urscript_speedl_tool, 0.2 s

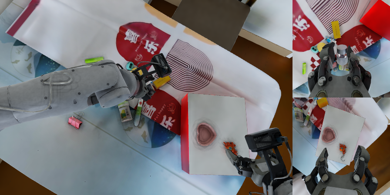R 276 549 -20, -16 80 58, 97 1 25, 87. L 16 652 187, 43 87 22, 44 1 -90, 33. Camera 754, 0 97 22, 100 0 0

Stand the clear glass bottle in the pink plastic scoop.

speedl(in_tool([-0.034, 0.089, -0.055, 0.00, 0.24, -0.04]), a=5) # right
rq_move(72) # right
speedl(in_tool([0.024, 0.061, -0.010, -0.05, 0.29, 0.00]), a=5) # left
rq_move(196) # left
